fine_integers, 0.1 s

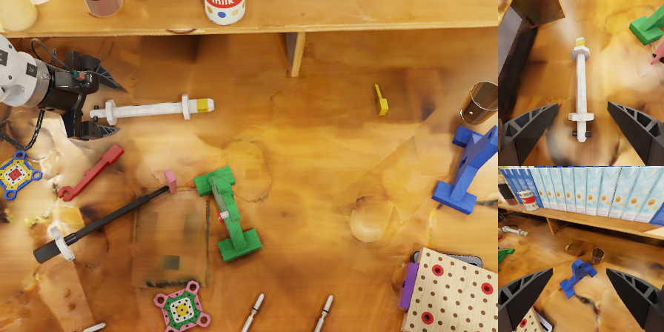R 357 -416 238, 74 31 -60, 37 -93 -3, 89. L 554 278 64, 26 -49 -84, -96 -5 -27, 90. Camera 94 39 784, 42 -1 -91, -4 -100 0
35654,-41634,23800,-25990,-4834,-13002,8913,55361,27792,6376,20023,-20467,8200,8980

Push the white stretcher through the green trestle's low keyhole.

35654,-41634,23800,-25990,-4834,-13002,8913,55464,27509,6120,20069,-20517,8155,4960
